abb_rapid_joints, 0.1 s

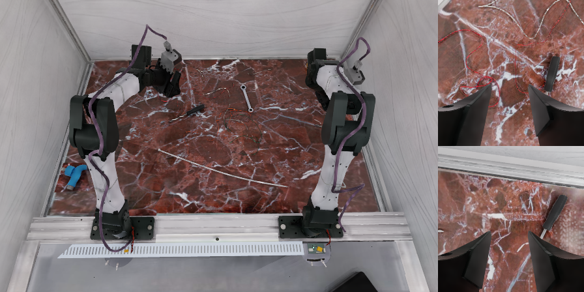R joints -4 121 96 -51 47 71, 441 -436 84, 12 -75 -65, -99 -16 0, 54. L joints -9 119 90 -18 28 26, 513 163 96, 54 -55 -64, -72 -70 0, 54. Camera -173 -10 904, 47 0 -88, -1 -100 0
T_ROB_R: MoveAbsJ [-4.1,120.7,96.1,-50.7,47.2,70.7], vmax, fine, tool0;
T_ROB_R: g_MoveTo 54.3;
T_ROB_L: MoveAbsJ [-9.2,118.7,90.2,-17.7,27.8,26.1], vmax, fine, tool0;
T_ROB_L: g_MoveTo 53.6;

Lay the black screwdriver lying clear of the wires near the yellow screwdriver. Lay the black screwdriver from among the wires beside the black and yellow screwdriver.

T_ROB_R: MoveAbsJ [-6.7,122.9,98.6,-76.1,50.0,102.9], vmax, fine, tool0;
T_ROB_R: g_MoveTo 54.2;
T_ROB_L: MoveAbsJ [-16.2,116.7,85.8,-19.0,32.7,32.6], vmax, fine, tool0;
T_ROB_L: g_MoveTo 54.4;
